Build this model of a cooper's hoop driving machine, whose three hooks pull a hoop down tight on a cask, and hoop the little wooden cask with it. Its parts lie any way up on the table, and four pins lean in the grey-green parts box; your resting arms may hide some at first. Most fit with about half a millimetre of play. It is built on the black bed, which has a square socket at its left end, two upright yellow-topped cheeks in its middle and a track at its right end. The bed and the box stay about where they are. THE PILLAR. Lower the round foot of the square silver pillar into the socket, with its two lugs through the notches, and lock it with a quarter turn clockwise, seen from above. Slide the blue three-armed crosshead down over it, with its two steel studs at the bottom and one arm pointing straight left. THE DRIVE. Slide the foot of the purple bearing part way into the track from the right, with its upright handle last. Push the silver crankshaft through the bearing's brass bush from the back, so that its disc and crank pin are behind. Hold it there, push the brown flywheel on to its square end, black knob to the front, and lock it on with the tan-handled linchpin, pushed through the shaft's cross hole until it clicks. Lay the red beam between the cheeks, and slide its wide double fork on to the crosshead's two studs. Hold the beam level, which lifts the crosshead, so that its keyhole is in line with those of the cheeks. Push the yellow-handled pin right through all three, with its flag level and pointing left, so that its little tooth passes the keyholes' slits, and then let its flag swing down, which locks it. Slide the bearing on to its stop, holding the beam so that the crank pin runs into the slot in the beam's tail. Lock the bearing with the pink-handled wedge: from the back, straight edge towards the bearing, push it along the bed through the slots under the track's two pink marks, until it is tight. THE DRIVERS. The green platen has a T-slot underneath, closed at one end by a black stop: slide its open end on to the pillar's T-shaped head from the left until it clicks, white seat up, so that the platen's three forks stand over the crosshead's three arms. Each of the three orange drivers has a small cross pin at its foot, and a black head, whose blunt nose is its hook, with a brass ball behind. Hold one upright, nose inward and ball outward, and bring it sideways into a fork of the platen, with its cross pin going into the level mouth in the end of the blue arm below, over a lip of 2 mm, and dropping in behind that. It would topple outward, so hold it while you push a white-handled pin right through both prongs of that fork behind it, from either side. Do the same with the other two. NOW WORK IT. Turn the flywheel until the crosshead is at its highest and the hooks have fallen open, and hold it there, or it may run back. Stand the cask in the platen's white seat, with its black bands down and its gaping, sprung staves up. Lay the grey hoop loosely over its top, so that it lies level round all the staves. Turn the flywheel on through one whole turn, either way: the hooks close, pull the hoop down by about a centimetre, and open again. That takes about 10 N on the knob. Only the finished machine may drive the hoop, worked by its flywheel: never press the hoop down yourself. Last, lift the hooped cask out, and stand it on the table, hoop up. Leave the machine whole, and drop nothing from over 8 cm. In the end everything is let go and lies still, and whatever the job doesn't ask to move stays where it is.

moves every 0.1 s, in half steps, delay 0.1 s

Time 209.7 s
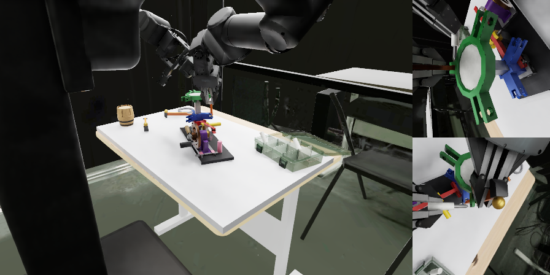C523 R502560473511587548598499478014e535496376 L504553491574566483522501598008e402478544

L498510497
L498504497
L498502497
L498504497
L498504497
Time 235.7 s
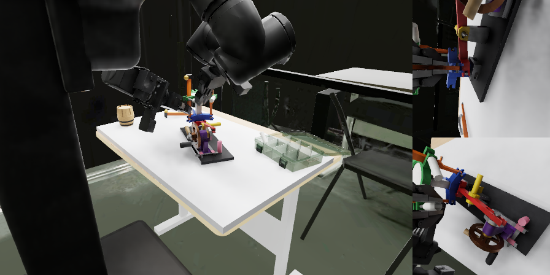C523 R493560472462585536431500428014e516512373 L482572484557554562426501567008e397516510

R499500506
R497498507
R496498508
R497498507
R498498504
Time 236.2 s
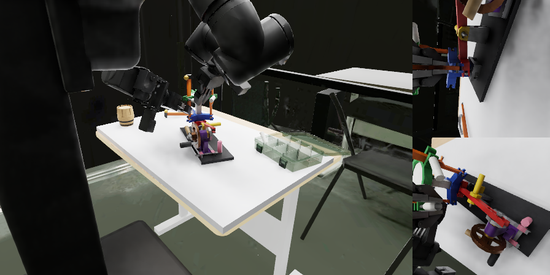C523 R492560473462585536431500427014e516512374 L482572484557554562426501567008e397516510

hold
hold
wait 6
R496498505
R490498510
R488500511
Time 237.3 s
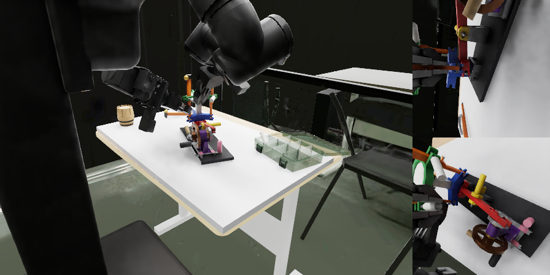C523 R492560473462585536431500428014e516512375 L482572484557554562426501567008e397516510

R490500510497502500490
R493500507
R490500507
R490502507
R492502506
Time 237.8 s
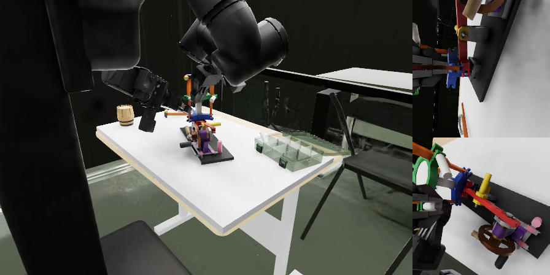C523 R489560476463585536430500428014e515513378 L482572484557554562426501567008e397516510

R497502502
hold
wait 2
R497500500500500500514
R497500500500500500514
R499500498500500500512
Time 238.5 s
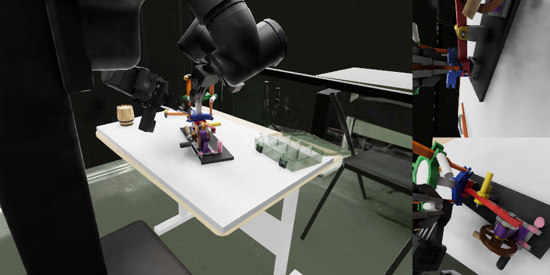C523 R488560477463586536430500428019e515514379 L482573484557554562426501567008e397516510

hold
hold
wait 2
R507486493 L500500500500502500514
R515472487 L500500500500502500512
R525454483 L498500501501500502510
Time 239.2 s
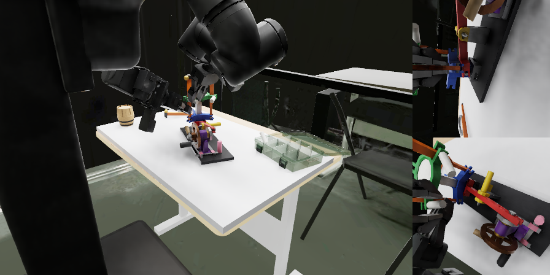C523 R488558476462585536430499428026e515513379 L482572484557554562426501567013e397516510

R526448482
R518462487
R508486497 L489492491
R502498499 L482484481
L486488483
